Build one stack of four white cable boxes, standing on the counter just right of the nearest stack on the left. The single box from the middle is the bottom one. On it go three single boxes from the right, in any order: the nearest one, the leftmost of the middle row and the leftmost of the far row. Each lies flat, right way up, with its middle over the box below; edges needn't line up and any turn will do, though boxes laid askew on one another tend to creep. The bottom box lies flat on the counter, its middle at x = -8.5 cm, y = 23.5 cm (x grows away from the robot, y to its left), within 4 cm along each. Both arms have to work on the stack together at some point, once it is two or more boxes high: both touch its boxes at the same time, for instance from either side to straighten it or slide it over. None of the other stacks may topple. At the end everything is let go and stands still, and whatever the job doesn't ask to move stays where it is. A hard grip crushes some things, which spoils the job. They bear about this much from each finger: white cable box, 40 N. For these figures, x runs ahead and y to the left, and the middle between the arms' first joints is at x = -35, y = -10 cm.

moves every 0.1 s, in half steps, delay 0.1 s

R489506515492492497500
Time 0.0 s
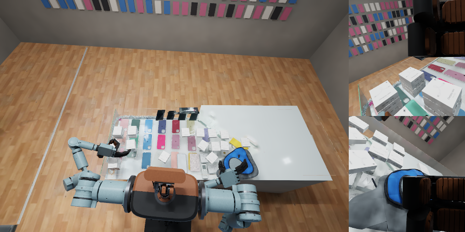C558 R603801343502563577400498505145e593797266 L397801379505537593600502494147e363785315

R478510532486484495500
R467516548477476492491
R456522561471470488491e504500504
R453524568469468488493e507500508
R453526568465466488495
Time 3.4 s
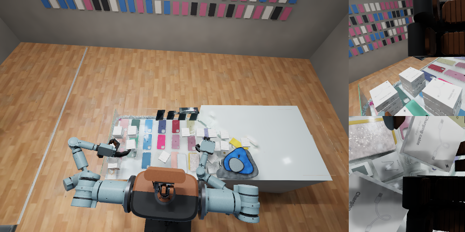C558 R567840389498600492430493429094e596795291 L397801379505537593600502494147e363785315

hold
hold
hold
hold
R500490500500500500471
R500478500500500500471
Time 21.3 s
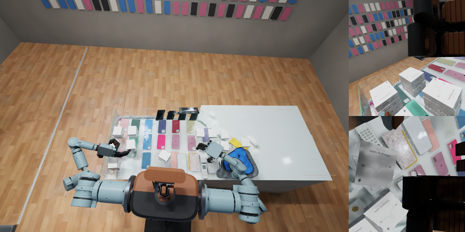C558 R570822368501600500546500411097e633786275 L397801379505537593600502494147e363785315

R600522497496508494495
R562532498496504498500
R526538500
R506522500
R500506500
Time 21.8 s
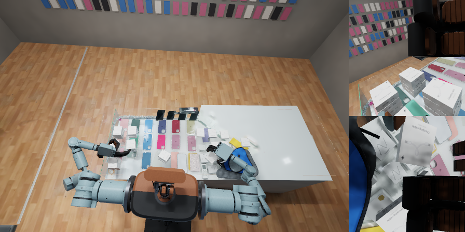C558 R587829367504600497542495410091e637783272 L397801379505537593600502494147e363785315

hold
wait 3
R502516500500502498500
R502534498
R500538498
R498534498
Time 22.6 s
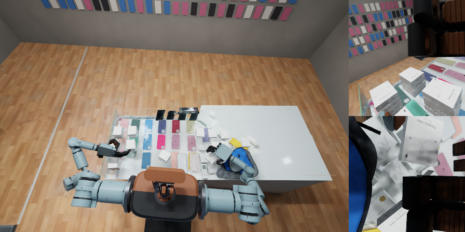C558 R587834367505600497542495409091e635785272 L397801379505537593600502494147e363785315

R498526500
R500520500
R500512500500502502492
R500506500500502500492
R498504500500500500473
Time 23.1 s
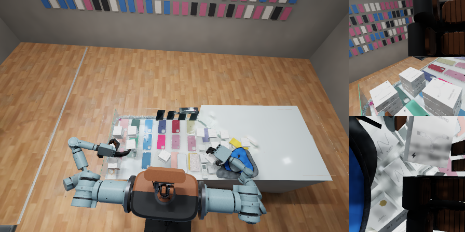C558 R587839367504600497541495409084e632787273 L397801379505537593600502494147e363785315

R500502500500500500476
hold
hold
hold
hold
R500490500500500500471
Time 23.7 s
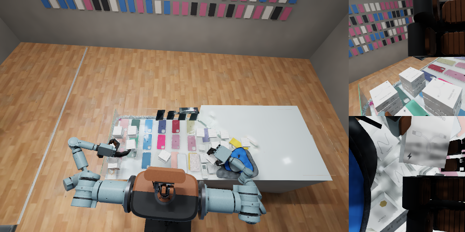C558 R587840367504600497541495409062e632787273 L397801379505537593600502494147e363785315

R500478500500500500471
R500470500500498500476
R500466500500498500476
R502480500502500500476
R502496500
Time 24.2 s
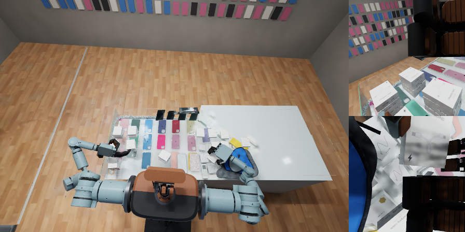C558 R587834367504600497541495409060e634785272 L397801379505537593600502494147e363785315

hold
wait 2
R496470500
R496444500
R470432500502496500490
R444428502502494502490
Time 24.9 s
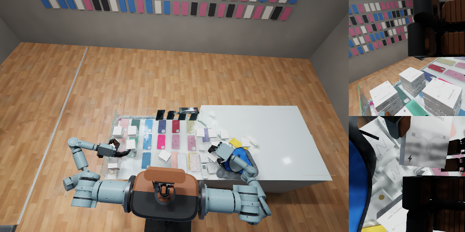C558 R586825367503600497541496409060e636783271 L397801379505537593600502494147e363785315

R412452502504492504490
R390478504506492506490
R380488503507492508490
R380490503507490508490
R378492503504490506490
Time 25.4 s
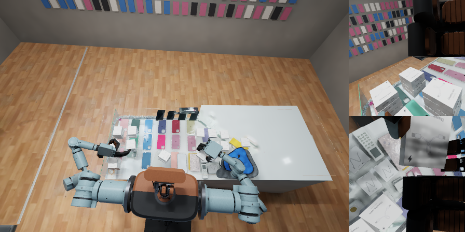C558 R560817368499600501548501412060e631787276 L397801379505537593600502494147e363785315

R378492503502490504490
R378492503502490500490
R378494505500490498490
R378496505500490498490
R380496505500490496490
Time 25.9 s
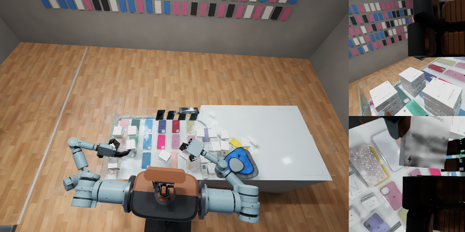C558 R531815368498600502554503416060e619791287 L397801379505537593600502494147e363785315

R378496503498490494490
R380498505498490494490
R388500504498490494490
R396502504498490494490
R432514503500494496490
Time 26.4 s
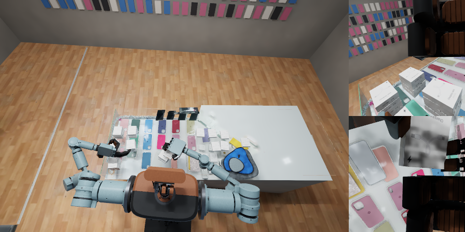C558 R497816369503600499562497422060e601789306 L397801379505537593600502494147e363785315

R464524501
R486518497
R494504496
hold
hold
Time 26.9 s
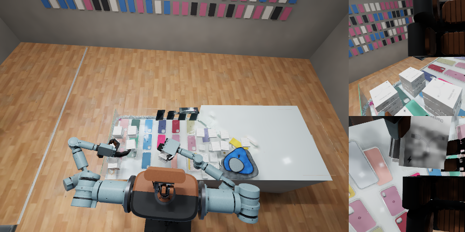C558 R490820370505600499563496423060e592790306 L397801379505537593600502494147e363785315

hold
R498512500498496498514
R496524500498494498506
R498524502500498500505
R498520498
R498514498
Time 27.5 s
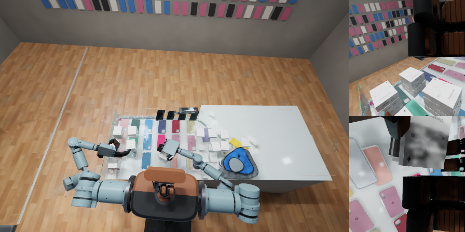C558 R489823370505600499565496424061e589790305 L397801379505537593600502494147e363785315

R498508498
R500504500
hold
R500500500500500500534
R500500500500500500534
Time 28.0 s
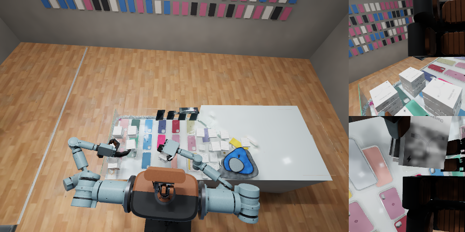C558 R489825370505600498565495424067e588791304 L397801379505537593600502494147e363785315

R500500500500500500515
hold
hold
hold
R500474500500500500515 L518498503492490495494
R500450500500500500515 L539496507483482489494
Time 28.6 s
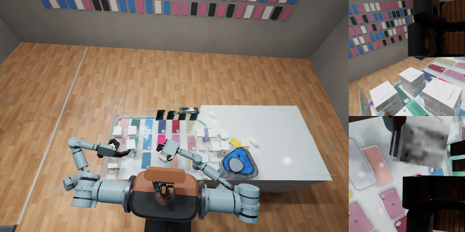C558 R489824369505600497565495424091e590790305 L398801379504538592600501495145e364786315

R525448486502500496523 L559494512477474484492
R548456468499500492517 L573492513471466482495e543528481
R571482457499500488515 L579492514468466480492e549528478
R585502450499500488509 L577494510468466480494
R588510445497500488511 L579492510468464480492
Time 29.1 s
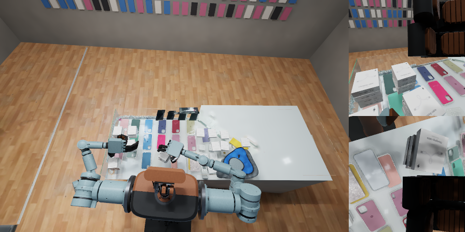C558 R497814363508600494564491424121e609780318 L412800382488560579597490522131e374792312

R586506444497502488508 L583494508468464478495
R584506444495502488511 L586498504468464478493
R584506442493502488508 L588502500468464480500
R573522451495502490509 L592504493468466480495
R563540457495502492506 L593506487468466478500
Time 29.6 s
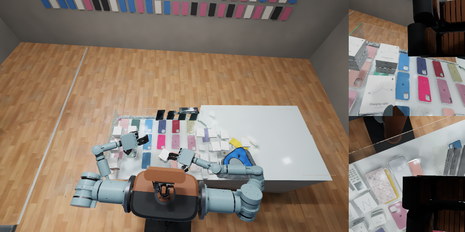C558 R521816346519598490562481424139e631766318 L436799383479586547578486561115e399798304

R538560473 L599514477468464480500
R517570489 L606520468466464480500
R508564495 L609524460468466480500
R506554498 L607526454470468480500
R502530498 L599532455470470480500
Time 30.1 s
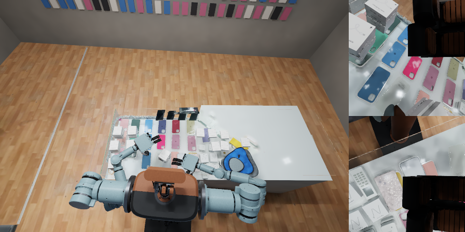C558 R528831341521597489561478424142e635776303 L464805376486598512551497586111e428793284

R500510496 L593536457473472482500e550444416
L558538472483484489500e496484448
L525542484494496496500
L508526495
L504506496e490506499
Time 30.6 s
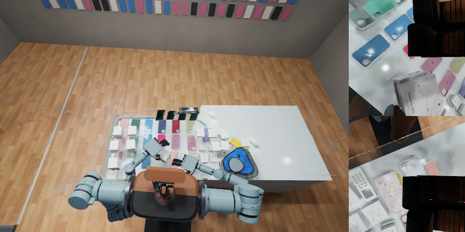C558 R528833341521597488561478424143e632782294 L479814369495600496536506593111e438784269

Le490506501
hold
hold
hold
L506526500
L514550501
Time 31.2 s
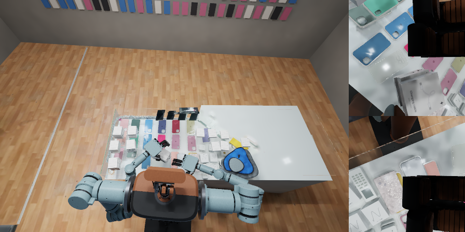C558 R528833341521597488561478424143e632782294 L479815369495600495536506593111e437785268

L510562497e460524505
L504566498e454528507
L502568498
L502564498
R485500509 L500548498
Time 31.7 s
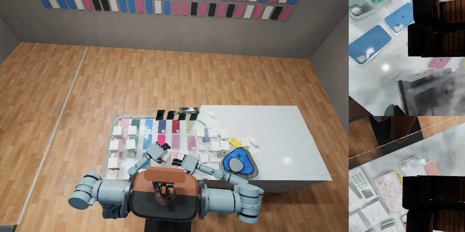C558 R528833341521597488561478424143e631782295 L481832369495600496536506593112e430789269

R469500518 L502532498
R466498523 L500518500498500500490
R468498522 L500508500498500500490
R483500513 L500502502500500500467
R494500504 L500500500500500500469e488506501
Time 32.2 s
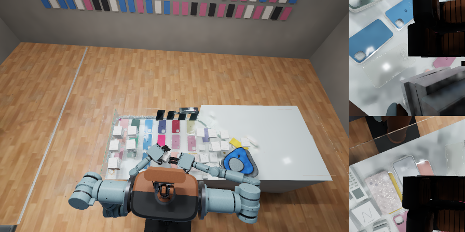C558 R521833345521597488561478424143e628779306 L481838369495600495537507593088e429790271

Le488506501
hold
hold
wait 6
R498500500
R494500502
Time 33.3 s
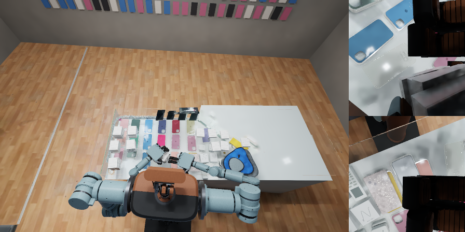C558 R521833345521597488561478424143e627779307 L481839369495600495536507593072e428790271

R494500504
R494500504
R494500502
R496500502
R496500502
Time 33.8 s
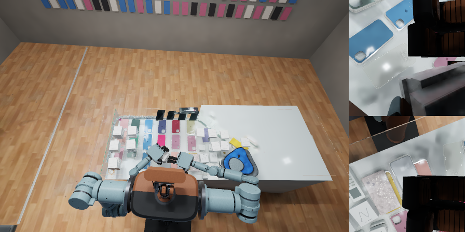C558 R519833346521597488561478424143e626779308 L481839369495600495536507593072e428790271

R496500502
R496500502
R494500502
hold
hold
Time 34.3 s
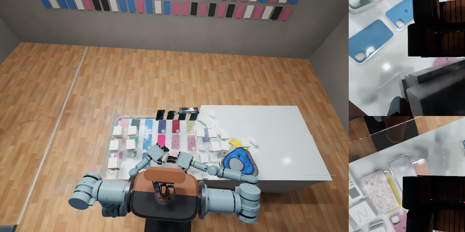C558 R518833346521597488561478424143e626778309 L481839369495600495536507593072e428790271

hold
hold
R521490488 L500500500500500500471
R540482477 L500500500500500500471
R552468472 L500494500500500500477
R556452472 L500488500500500500478
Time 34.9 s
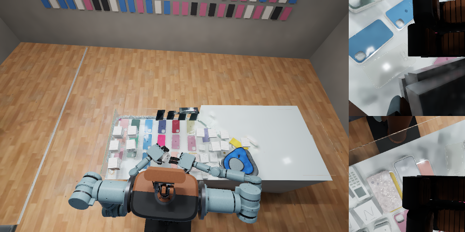C558 R524831343521597488561478424143e631775308 L481838369495600495536507593071e428790271

R543452479 L500486500500500500478
R527456486 L500488500
R514476495 L500494500
R504494500
hold
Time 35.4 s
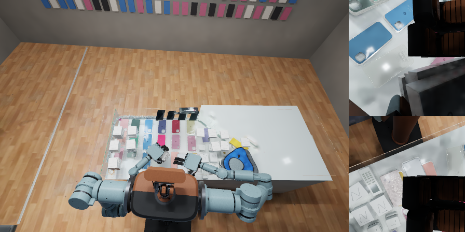C558 R531821339521597488561478424143e640766309 L481835369495600495536506593071e427790270

hold
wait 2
L479498489500502500490
L458500479
L438502472502504502490
L427502465500506500490
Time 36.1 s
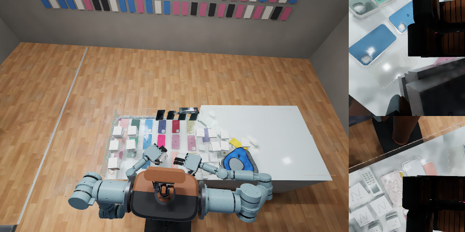C558 R531821339521597488561478424143e640766309 L475835366495600495538506592070e423791268

L421502464
L421502464500504502490
L423502463500506502490
L423502463500506502490
L426502469500508500490
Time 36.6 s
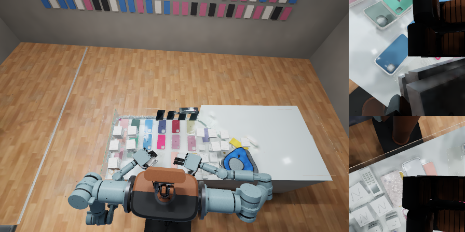C558 R531821339521597488561477424143e640766309 L455835357495600495542506591070e407793261

L428502473500510500490
L430502481500512502490
L435502485500514502490
L439502490500516502490
L441502494500518500490
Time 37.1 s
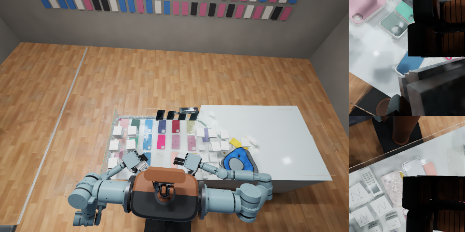C558 R531821339521597488561477424143e640766309 L437835351495600496552507585070e390793260

L444500500502518500490e450504534
L446500502500518502490e454502535
L446500502500518502490
L446500502502518500490
L460506501500512500490
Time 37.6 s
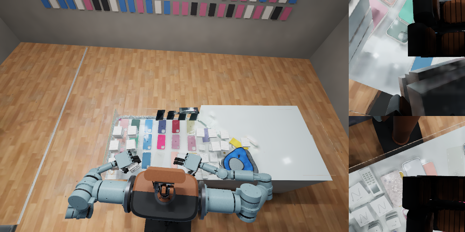C558 R531821339521597488561477424143e640766309 L423836350494600497566507575070e376793269

L474514502500508500490
L488516501500504500514
L496516500500502500507
L500508500500500500506
hold
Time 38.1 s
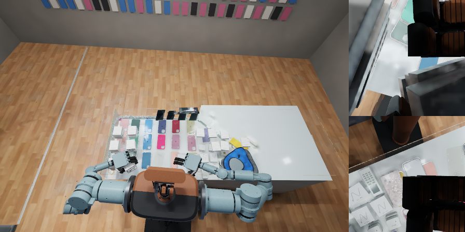C558 R531821339521597488561477424143e640766309 L417839350493600498570506572072e372793273

hold
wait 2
L500500500500500500532
L500500500500500500532
L498498498500500500514
L496498498
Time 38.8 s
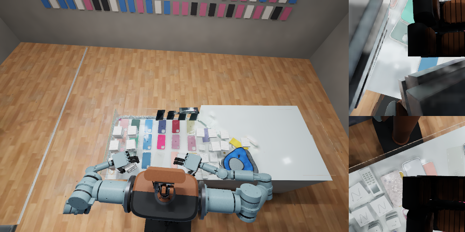C558 R531821339521597488561477424143e640766309 L418839350493600498570506572096e372793273

L498474498
L500448500
L498434500
L498426500
L498424500
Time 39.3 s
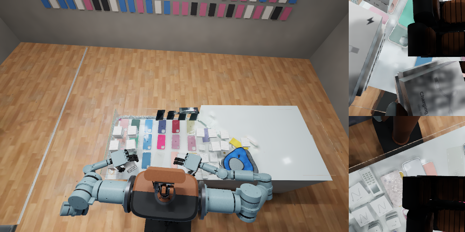C558 R531821339521597488561477424143e640766309 L418827350494600497570506572097e369791272

L496422500
L480424499
L464426499
L442438496500502502509
L425448495500502502509
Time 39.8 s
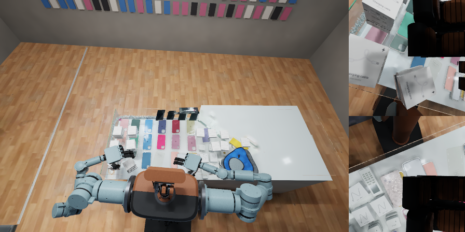C558 R531821339521597488561477424143e640766309 L414808350494600497569506572097e361788272

L436460497500500502507
L452470497e484490505
L476486498e496498502
L494496500
hold
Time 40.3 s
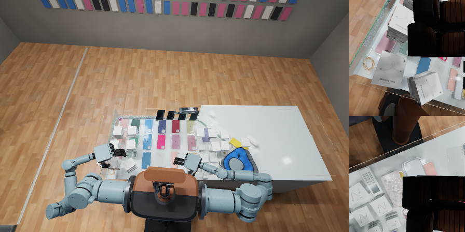C558 R531821339521597488561477424143e640766309 L400799349493600497570507572106e354784274

hold
hold
hold
hold
hold
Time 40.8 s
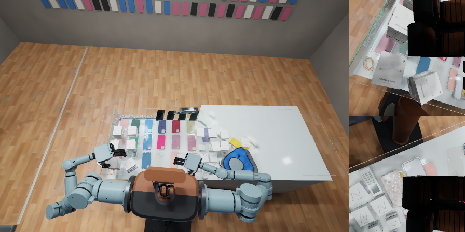C558 R531821339521597488561477424143e640766309 L400799349493600497570507571106e354784274

hold
hold
hold
hold
hold
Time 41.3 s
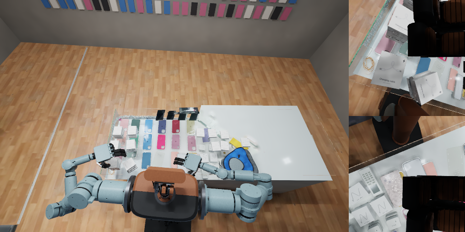C558 R531821339521597488561477424143e640766309 L400799349493600497570507571106e354784274

hold
hold
